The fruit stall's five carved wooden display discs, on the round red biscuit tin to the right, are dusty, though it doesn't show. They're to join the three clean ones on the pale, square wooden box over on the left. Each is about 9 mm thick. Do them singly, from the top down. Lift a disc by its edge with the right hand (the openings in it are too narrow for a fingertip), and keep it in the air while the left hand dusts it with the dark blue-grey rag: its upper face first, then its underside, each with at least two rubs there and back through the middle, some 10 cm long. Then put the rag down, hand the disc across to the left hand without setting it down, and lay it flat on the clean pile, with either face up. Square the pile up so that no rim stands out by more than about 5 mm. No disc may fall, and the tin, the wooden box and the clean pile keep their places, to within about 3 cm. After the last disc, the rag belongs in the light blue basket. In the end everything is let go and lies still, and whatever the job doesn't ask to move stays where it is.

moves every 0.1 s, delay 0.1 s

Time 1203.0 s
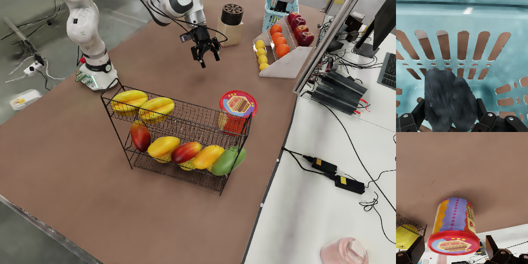C554 R526662462541577451576500565086e399549484 L656703646484586452403496525075e565583685

L510512499498500496490
L511512499498499496490
L511512500499499496490
L511511500499500495490
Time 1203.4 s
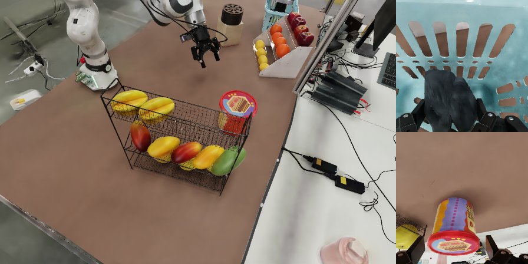C554 R526662462541577451576500565086e399549484 L656706646484586451403496524075e565584685

L511510500499500495490
L511508499499500495514
L511507499499500496511
L511506500499500496511
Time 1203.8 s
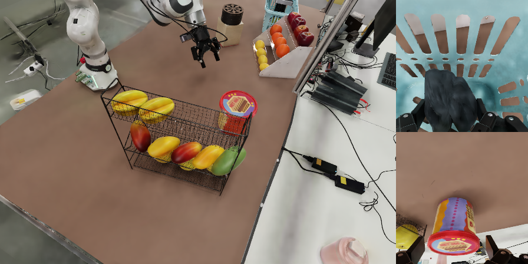C554 R526662462541577451576500565086e399549484 L656707646484586451403496525080e566584685

L511505500499500496507
L510505500499500496500
L510505500499500496500
L508505500499500497500
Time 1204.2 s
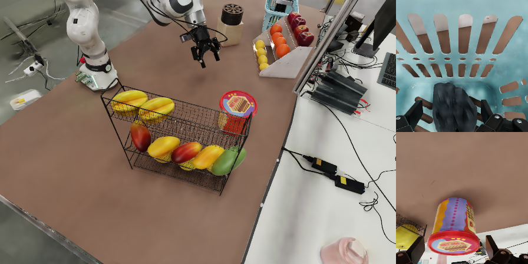C554 R526662462541577451576500565086e399549484 L657707646486586451403498525086e566585685

L506504500
L503503500
hold
hold
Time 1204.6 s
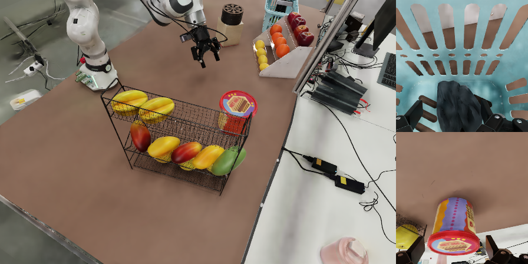C554 R526662462541577451576500565086e399549484 L659709646487586450403500525086e566585685

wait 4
L501479506
L502460512
L502441514
L498428516
L492423513501500503500
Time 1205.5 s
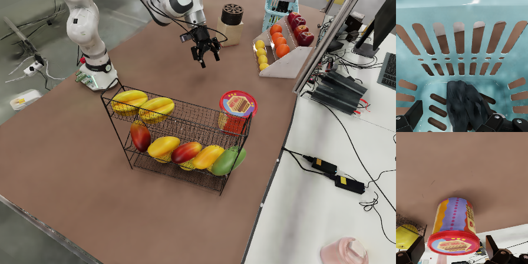C554 R526662462541577451576500565086e399549484 L663697647490586449403504525086e564581687

L487423511502500504500
L485426510502500504500
L484428509502500505500
L484430509502500505500
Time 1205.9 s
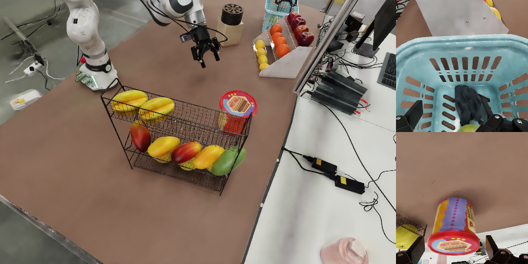C554 R526662462541577451576500565086e399549484 L664675649491585448403504525086e559572692

L485430509503499505500
L486431509503499504500
L487431509504500504500
L487452508504500504500
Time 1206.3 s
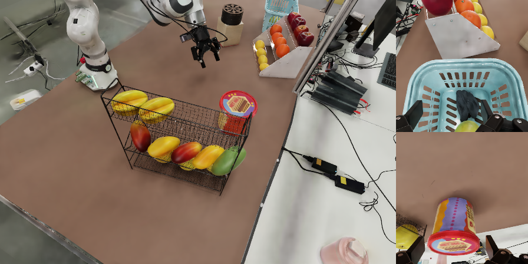C554 R526662462541577451576500565086e399549484 L663654649491585448403504524086e554566696

L488472508504500504500
L489491507504500505500
L489501507504500505500
L490503507504500505500
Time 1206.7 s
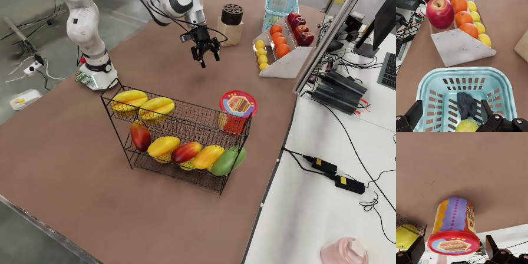C554 R526662462541577451576500565086e399549484 L662647649491585448403504525086e552564698

L491502507504499504500
L493501506503499503500
L495500504502500502500
L497499501
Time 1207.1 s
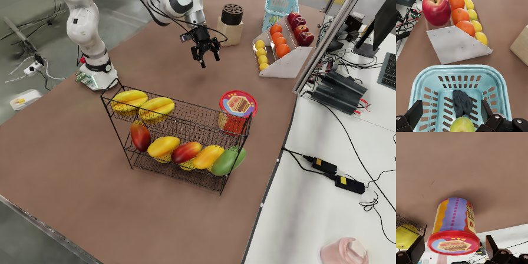C554 R526662462541577451576500565086e399549484 L660648651488586450403500524086e552564698

hold
hold
hold
hold
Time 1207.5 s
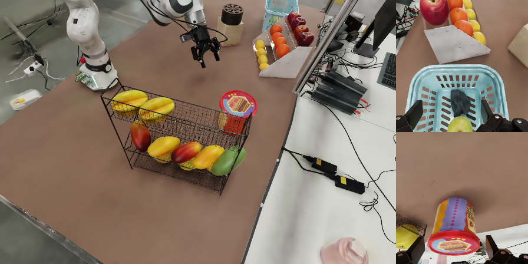C554 R526662462541577451576500565086e399549484 L660647651487586450403500524086e552564698

hold
hold
hold
hold
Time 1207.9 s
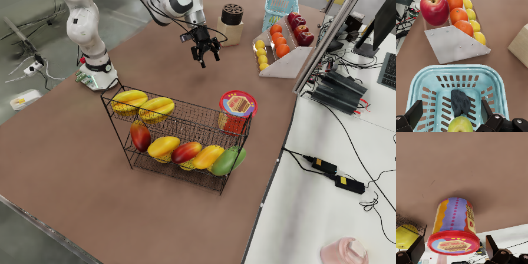C554 R526662462541577451576500565086e399549484 L660647651487586450403500524086e552564698

hold
hold
hold
hold
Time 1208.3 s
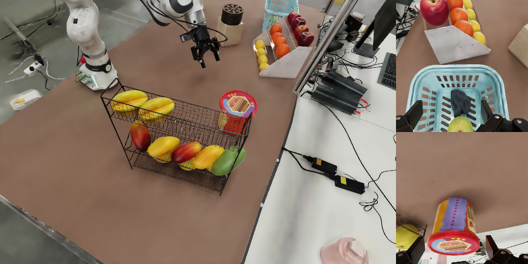C554 R526662462541577451576500565086e399549484 L660647651487586450403500524086e552564698

hold
hold
hold
hold
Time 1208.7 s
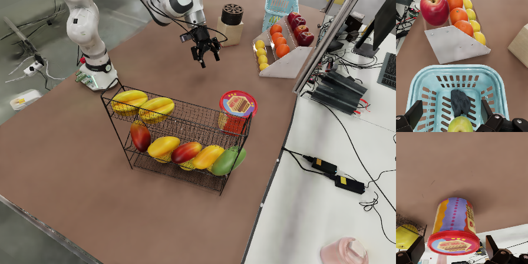C554 R526662462541577451576500565086e399549484 L660647651487586450403500524086e552564698

done
